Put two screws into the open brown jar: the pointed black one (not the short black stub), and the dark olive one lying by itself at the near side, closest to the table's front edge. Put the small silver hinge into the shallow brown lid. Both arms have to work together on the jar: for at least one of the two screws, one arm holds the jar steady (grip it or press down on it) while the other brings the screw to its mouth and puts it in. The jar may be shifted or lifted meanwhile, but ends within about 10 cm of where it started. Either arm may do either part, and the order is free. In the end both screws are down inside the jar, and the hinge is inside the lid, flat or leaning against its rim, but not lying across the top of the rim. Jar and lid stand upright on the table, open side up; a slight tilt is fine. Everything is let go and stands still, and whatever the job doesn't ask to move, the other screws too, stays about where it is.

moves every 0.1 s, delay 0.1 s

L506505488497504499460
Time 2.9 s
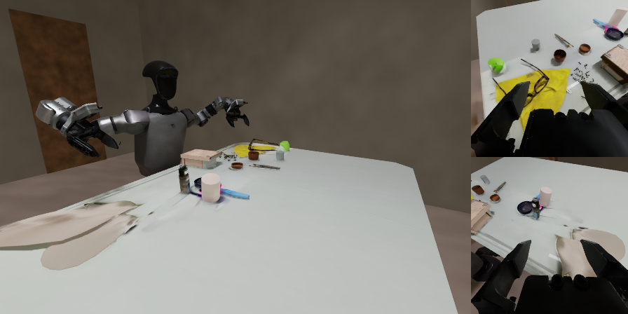C517 R412542406581558493490502401081e364534447 L507547549538559429413498451082e451540576

L512509477494508497460
L516513467495513495460
L516516464497515493470
L513514469499514494482e513499496
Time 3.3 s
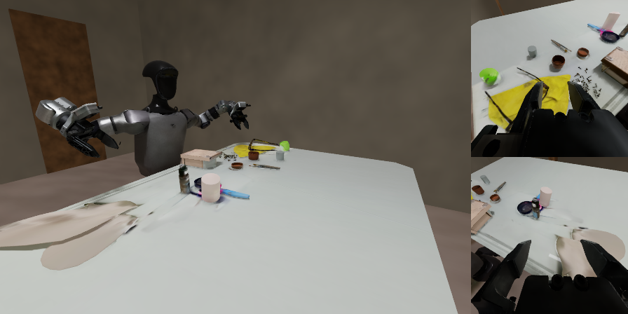C517 R412542406581558493490502401081e364534447 L512550540533553422408501462026e455542575

L510514471501515492493e512497496
L509512470504517489500
L508512470504519486500
L507512472506519486500
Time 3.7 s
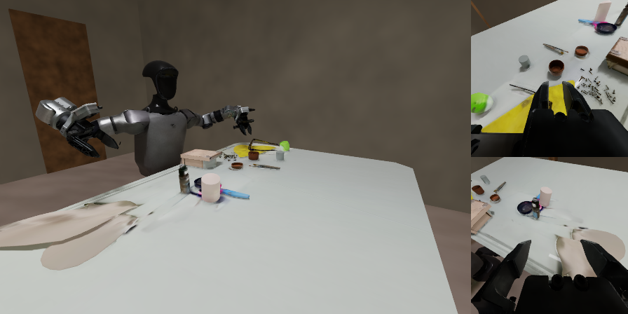C517 R412542406581558493490502401081e364534447 L516555529523552418403513480020e460542573

L505513476508518487500
L503513478509519487500
L500513479510519488500
L498513480510520489500
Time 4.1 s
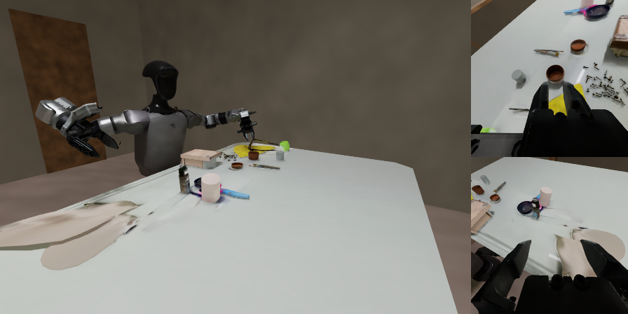C517 R412542406581558493490502401081e364534447 L517559521513556418404528504020e466541570

L495513482511520491500
L493513484511521492500
L491513486511521494500
L491512487512521494500e515491488
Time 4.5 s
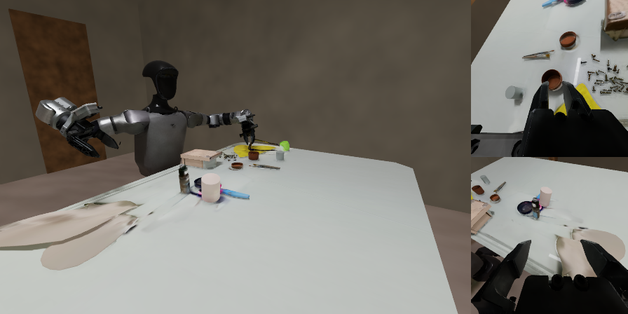C517 R412542406581558493490502401081e364534447 L515563515500564424412536531020e472540566

L490512490513520495500e514491488
L488513492514520496500
L488512492513520497500
L488511492513519497500
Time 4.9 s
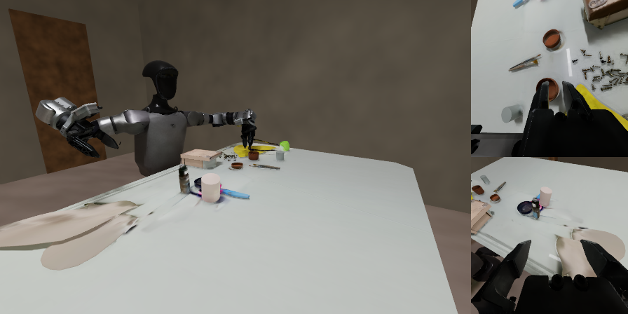C517 R412542406581558493490502401081e364534447 L511566510486575435426535557020e477539561

L488510493514519497500
L488509494515519496500e511494487
L488507494514520496500e511486487
L488508496515519496500
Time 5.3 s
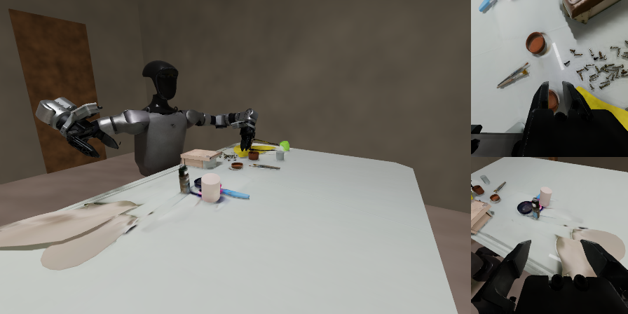C517 R412542406581558493490502401081e364534447 L508568507478585453443528577020e481538556

L486509496514519497500
L486508496514518497500
L487508496514519495500
L488508497514519495500
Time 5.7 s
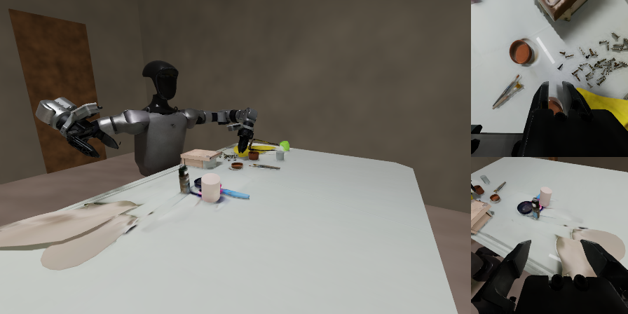C517 R412542406581558493490502401081e364534447 L504570505474592472463517591020e484533552

L491506499509513497500
L492505499508511497500
L493503498507511496500
L495500495506512494500
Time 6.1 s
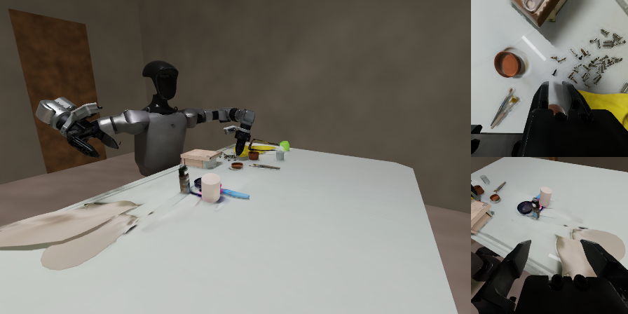C517 R412542406581558493490502401081e364534447 L501572505475596487478507597020e486530549

L497500497504508496500
L497500497504507496500
L497499496504508496500
L496499495504510495500
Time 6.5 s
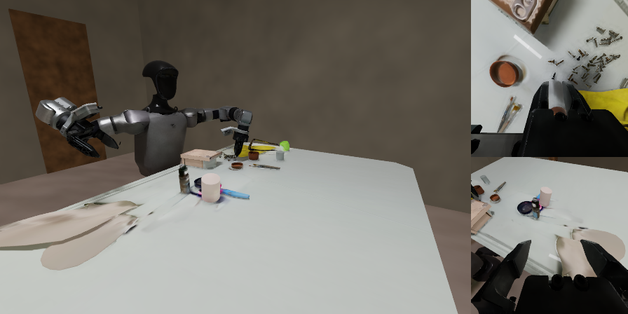C517 R412542406581558493490502401081e364534447 L499573505477597495488502599020e487529546

L496500495504510495500
L498499496503507496500
L500497496501504497500e500490496
L501496497e500491498
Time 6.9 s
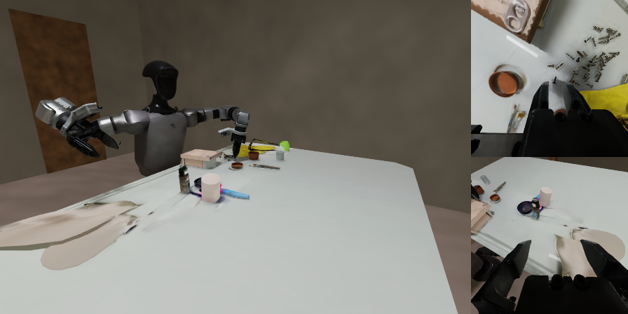C517 R412542406581558493490502401081e364534447 L498574504481598502497497600020e487527545

L500497498
L499498498
L500496497
L500496496
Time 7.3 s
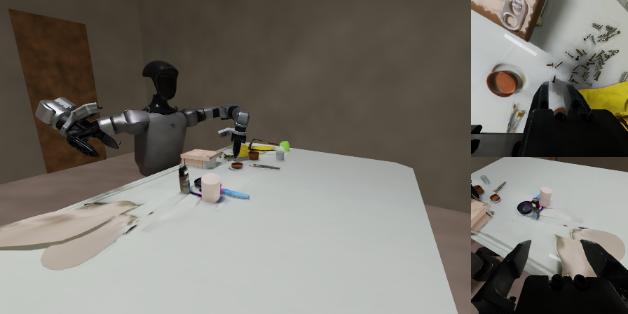C517 R412542406581558493490502401081e364534447 L498574504482598503497497600020e487526544

L500496496
L500496496
L500496496
L500496496
L500496496
L500496496
L500496496
L501500498
L502503499
L502503499
L504503499
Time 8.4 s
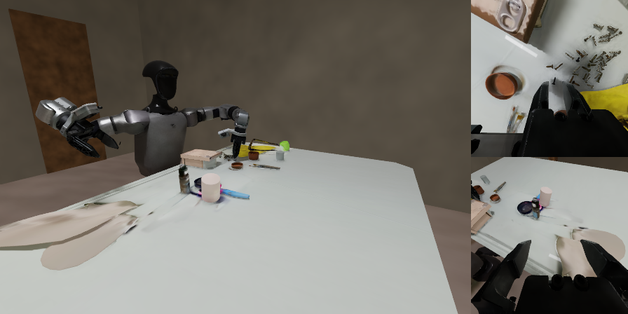C517 R412542406581558493490502401081e364534447 L498576504481598502497497600020e487526544

L503503499e500493498
L503502498e500492497
L502503499
L501504499
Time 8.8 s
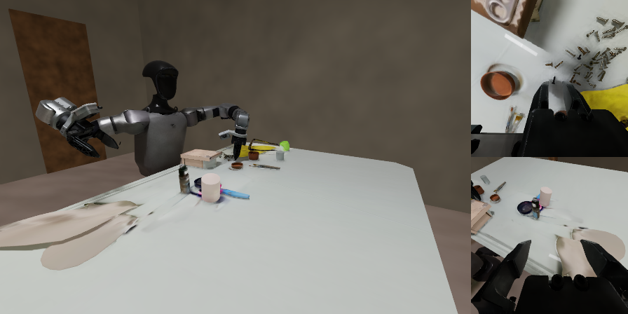C517 R412542406581558493490502401081e364534447 L498578505482598503497497600020e487525544

L502501497
L502502497
L502504498
L501504498e501495496
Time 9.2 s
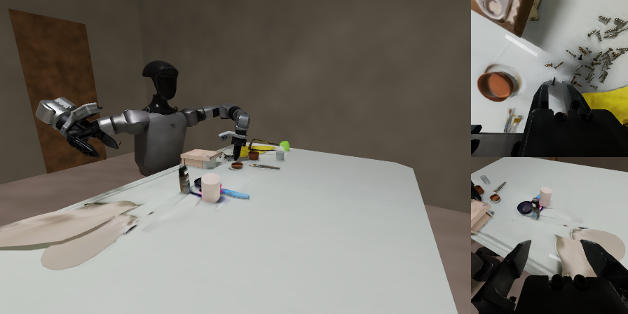C517 R412542406581558493490502401081e364534447 L499578505481598501498498600019e487525544

L501504498e501494496
L500505500
L499504501
L500504500
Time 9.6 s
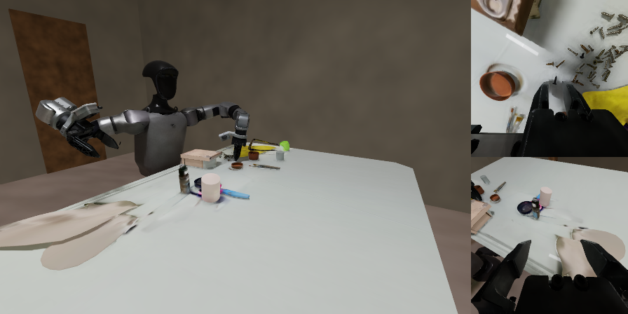C517 R412542406581558493490502401081e364534447 L499578504483599500499499600019e487524544

L500504500
L500504500
L499504500
L499504500
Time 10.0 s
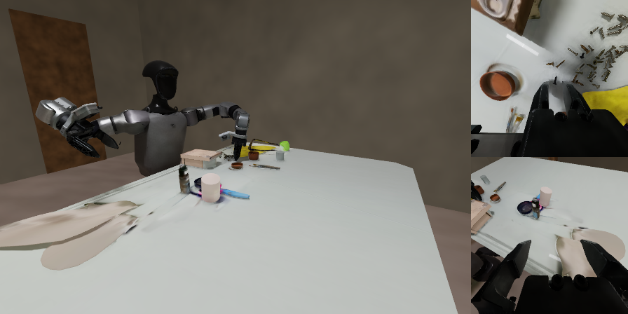C517 R412542406581558493490502401081e364534447 L499578504483598500498499600019e487524544

L499504500
L499504500
L500503500
L500503500
L499504500
L499504500501499501480
L499504500501499501480
L499502499500499501491
L500500500500500500495
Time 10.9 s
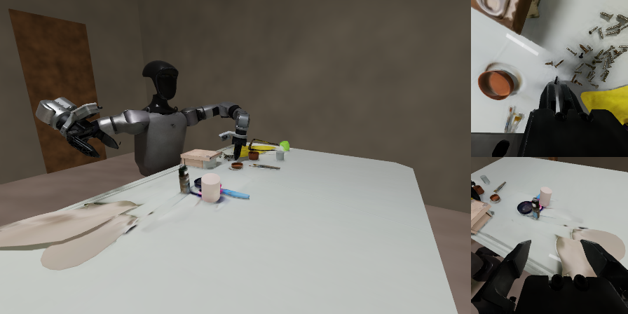C517 R412542406581558493490502401081e364534447 L499578505483598500498499600005e487523544

L500500500500500500495
L500500501500500500495
hold
hold
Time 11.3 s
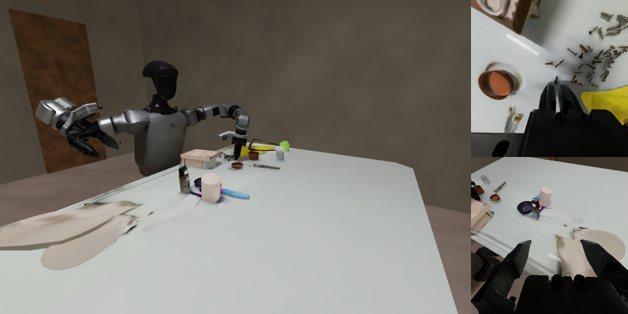C517 R412542406581558493490502401081e364534447 L499578505483598500497500600005e487523544

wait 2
L500494500
L500487500
L508471500496499495495
L516456498491498491495
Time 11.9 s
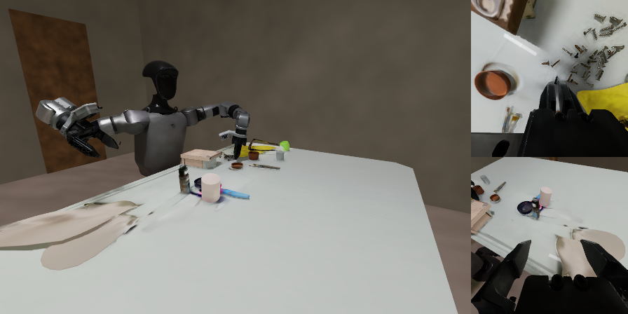C517 R412542406581558493490502401081e364534447 L500575506484599502497498600005e486522545

L527459500490498489495
L531471500491499490495
L532480501493499492495
L521485499495500494495
